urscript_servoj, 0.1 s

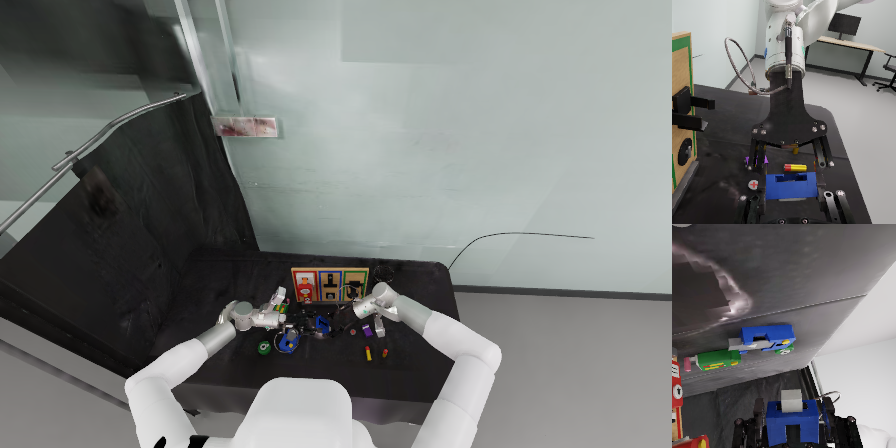R joints 88 34 -112 -74 -112 -9 -55, 423 -8 142, -20 75 -63, -97 -8 22, 55. L joints -49 45 73 -77 -62 -5 -54, 425 26 161, 6 -99 -15, -98 -9 20, 46. Camera -41 -64 1186, 67 5 -74, 8 -100 1
servoj([1.5352, 0.5975, -1.9574, -1.2969, -1.9588, -0.1602, -0.9577]) # right
rq_move(54) # right
servoj([-0.8622, 0.7787, 1.2752, -1.3374, -1.0761, -0.0920, -0.9424]) # left
rq_move(88) # left

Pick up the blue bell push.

servoj([1.5367, 0.5997, -1.9587, -1.2972, -1.9617, -0.1632, -0.9579]) # right
rq_move(46) # right
rq_move(138) # left
